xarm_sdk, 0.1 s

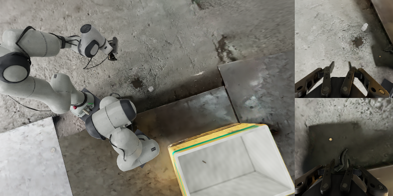R 130 -12 38, -1 1 -100, 66 -75 -2, 49. L 450 291 276, 15 -21 -97, -82 -58 0, 54. Camera 199 -219 1274, 13 9 -99, 60 -80 0
right.set_servo_cartesian([129.8, -11.7, 38.2, -179.0, -0.1, 41.1])
right.set_gripper_position(475)
left.set_servo_cartesian([450.2, 291.2, 276.5, -179.9, -14.9, -54.9])
left.set_gripper_position(524)

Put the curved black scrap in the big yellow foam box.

right.set_servo_cartesian([131.1, -9.8, 19.8, -179.3, -0.1, 41.5])
right.set_gripper_position(470)
left.set_servo_cartesian([450.2, 291.3, 276.4, -179.9, -15.0, -54.9])
left.set_gripper_position(521)
